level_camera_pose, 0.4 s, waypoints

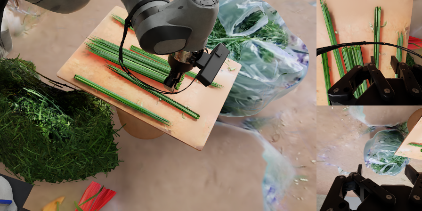R 505 459 215, 14 88 46, -96 2 26, 87. L 131 732 447, 0 100 -1, -51 -1 -86, 38. Camera 854, 10 89 45, 99 -11 0
R626615304514588546404502526087 L533683362500600499449499414038

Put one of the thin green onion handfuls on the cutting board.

L526702366500600500450500413038
